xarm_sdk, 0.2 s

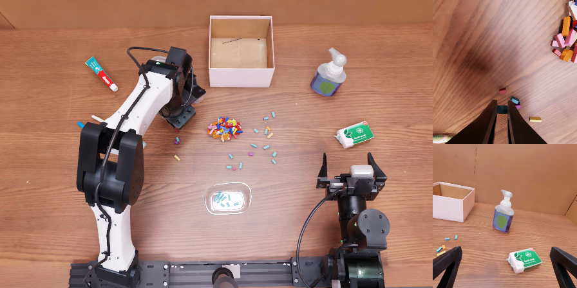R 242 -269 178, 99 -9 -10, -7 -98 21, 91. L 399 135 60, 2 -1 -100, -68 -73 0, 12. Camera 24 31 909, 34 0 -94, -2 -100 0
right.set_servo_cartesian([242.4, -269.2, 178.1, 115.3, -76.5, 60.2])
right.set_gripper_position(850)
left.set_servo_cartesian([398.6, 134.8, 59.8, -179.8, -1.3, -42.9])
left.set_gripper_position(108)

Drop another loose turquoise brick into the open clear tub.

right.set_servo_cartesian([242.4, -269.2, 178.4, 115.1, -76.6, 60.3])
left.set_servo_cartesian([388.8, 129.3, 64.8, -179.7, -1.3, -40.7])
left.set_gripper_position(80)
